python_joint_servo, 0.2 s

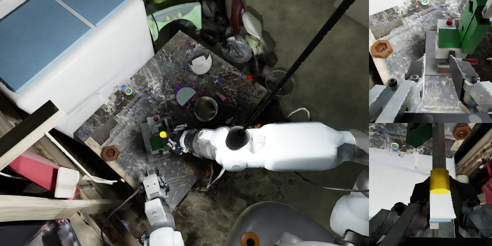R joints -85 -68 67 87 -10 34 -33, 653 -127 355, 69 6 -72, -9 100 0, 21. L joints 103 61 -78 -93 -132 23 -5, 643 -16 265, 60 -51 -62, -65 -76 0, 27. Camera 483 17 1099, 17 -28 -94, -85 -53 0
right.servo_j([-1.482, -1.195, 1.167, 1.513, -0.170, 0.585, -0.575])
right.gripper.move(0.021)
left.servo_j([1.803, 1.065, -1.367, -1.623, -2.299, 0.396, -0.079])
left.gripper.move(0.027)

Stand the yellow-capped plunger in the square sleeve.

right.servo_j([-1.483, -1.196, 1.165, 1.526, -0.155, 0.563, -0.587])
right.gripper.move(0.000)
